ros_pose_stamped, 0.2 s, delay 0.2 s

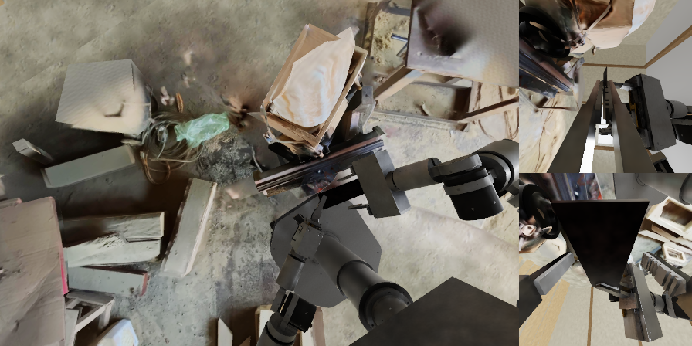R 372 -75 1274, 5 46 -88, -98 21 6, 73. L 392 -10 1270, 53 -85 -4, 6 -1 100, 3. Camera 524 109 2029, 3 -2 -100, -54 -84 0
right_pose: {position: {x: 0.3722, y: -0.0745, z: 1.2738}, orientation: {x: -0.605, y: 0.759, z: 0.172, w: 0.169}}
right_gripper: {position: 0.0728}
left_pose: {position: {x: 0.3918, y: -0.0096, z: 1.2700}, orientation: {x: 0.689, y: 0.213, z: 0.178, w: 0.669}}
left_gripper: {position: 0.0035}

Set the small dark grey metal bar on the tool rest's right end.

right_pose: {position: {x: 0.3719, y: -0.0744, z: 1.2744}, orientation: {x: -0.604, y: 0.759, z: 0.172, w: 0.171}}
right_gripper: {position: 0.0324}
left_pose: {position: {x: 0.3912, y: -0.0092, z: 1.2670}, orientation: {x: 0.689, y: 0.214, z: 0.178, w: 0.669}}
left_gripper: {position: 0.0000}
